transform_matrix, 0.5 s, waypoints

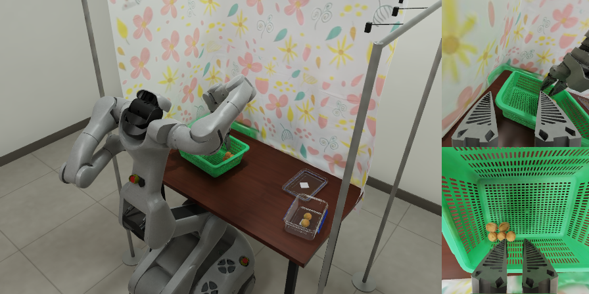R 519 83 75, 24 -3 -97, 13 99 0, 45. L 351 260 149, 92 1 -38, 14 -94 30, 119. Camera -803 -996 1237, 63 53 -56, 64 -77 0
right matrix: -0.962 0.131 0.239 0.519 0.127 0.991 -0.033 0.083 -0.241 -0.001 -0.970 0.075; gripper: 0.045
left matrix: 0.360 0.135 0.923 0.351 0.331 -0.944 0.009 0.260 0.872 0.302 -0.385 0.149; gripper: 0.119

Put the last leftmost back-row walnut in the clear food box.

right matrix: -0.963 0.128 0.235 0.529 0.123 0.992 -0.035 0.083 -0.238 -0.005 -0.971 0.028; gripper: 0.047
